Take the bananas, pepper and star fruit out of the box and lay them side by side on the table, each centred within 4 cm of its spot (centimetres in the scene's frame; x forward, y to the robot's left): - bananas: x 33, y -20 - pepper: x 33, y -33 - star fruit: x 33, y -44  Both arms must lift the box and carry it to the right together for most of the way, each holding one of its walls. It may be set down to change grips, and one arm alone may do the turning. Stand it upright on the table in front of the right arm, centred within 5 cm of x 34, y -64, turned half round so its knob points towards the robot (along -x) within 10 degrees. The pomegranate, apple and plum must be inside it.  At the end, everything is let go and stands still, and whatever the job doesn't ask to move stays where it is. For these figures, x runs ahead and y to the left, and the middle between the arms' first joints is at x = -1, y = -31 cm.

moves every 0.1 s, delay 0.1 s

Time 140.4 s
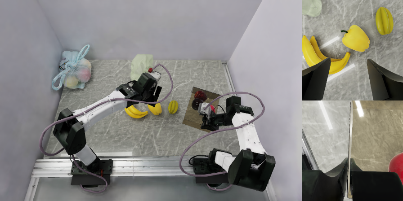C559 R571708339437574523537502593003 L500689370533573560588500452073

R496515554500548500500 L454503456490540506508
R486519555500553501500 L472505460491534504500
R486517560501559502498 L482506465491527502500
R491513568504563502498 L496506468492522501500
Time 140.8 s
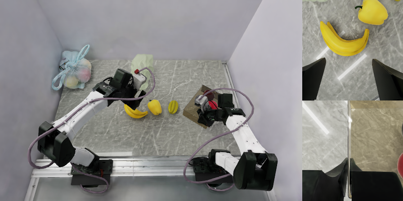C559 R568713350451578540566503575003 L481688365540578549573504432086

R495510573506566502498 L503504471493517499500
R500506573508567501498 L506503474494513498500
R503499573510568500498 L506502477494510497500
R508488575513568500498 L506501478494509497500
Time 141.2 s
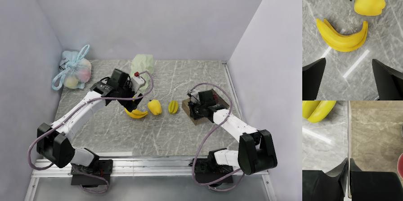C559 R562721364478582552593502537003 L480689363543579543566505425086

R513488570513567499498 L506501478494508497500
R521489564512566498498 L505501481495507498500
R527492557510565497498 L505501485496505498500
R535495547507565495498 L505501491497503498500
